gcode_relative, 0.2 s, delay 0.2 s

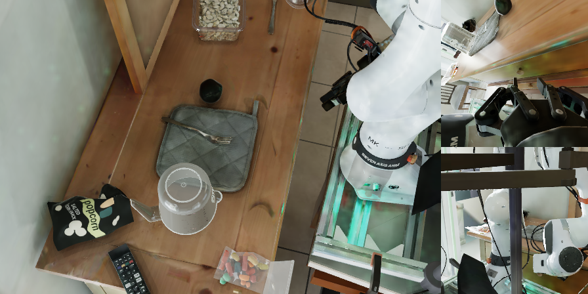R 145 -122 -35, 64 56 -53, 16 -77 -62, 48. Camera 172 698 1122, 14 -47 -87, -96 -29 0

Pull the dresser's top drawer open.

G91 G1 X12.5 Y16.6 Z-17.8 A0.5 B0.3 C-0.2 S47.8
